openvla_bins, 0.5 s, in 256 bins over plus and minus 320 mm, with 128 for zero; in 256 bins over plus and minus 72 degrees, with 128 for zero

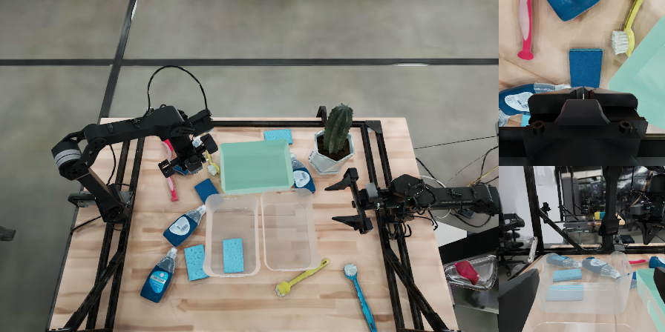R 231 106 869, -99 9 -8, -11 -88 46, 80. L -178 14 1006, 14 60 79, 84 -50 23, 0. Camera 1043, 0 -42 -91

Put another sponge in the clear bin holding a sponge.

128 128 128 128 128 128 255 134 140 145 128 128 128 0
